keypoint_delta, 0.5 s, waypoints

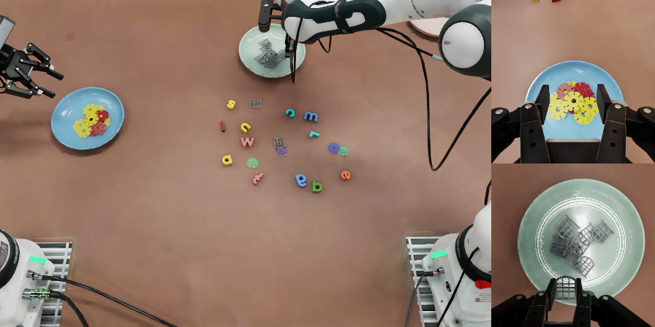R 130 1014 827, -3 100 6, 14 -6 99, 30. L -472 920 636, 77 62 -16, -20 0 -98, 53. Camera 1083, 0 91 42, 100 0 0

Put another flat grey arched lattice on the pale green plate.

R471535558502498527493502468 L500500500499500496501500504
